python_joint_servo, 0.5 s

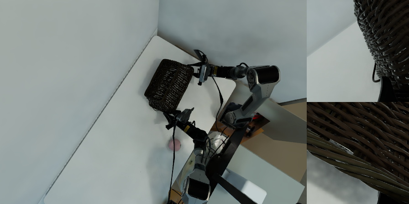R joints -48 113 -32 -72 -65 -11, 348 -407 98, 89 30 -35, 43 -81 39, 34. L joints -75 138 -88 -87 -61 79, 319 -139 94, 93 -15 -35, -30 -83 -46, 35. Camera 344 -33 1070, 7 -11 -99, -84 -55 0
right.servo_j([-0.842, 1.966, -0.555, -1.264, -1.139, -0.186])
right.gripper.move(0.034)
left.servo_j([-1.314, 2.404, -1.535, -1.527, -1.057, 1.386])
left.gripper.move(0.035)

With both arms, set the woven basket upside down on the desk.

right.servo_j([-0.886, 2.107, -0.559, -1.313, -1.068, -0.324])
right.gripper.move(0.058)
left.servo_j([-1.290, 2.403, -1.321, -1.275, -0.911, 1.093])
left.gripper.move(0.058)
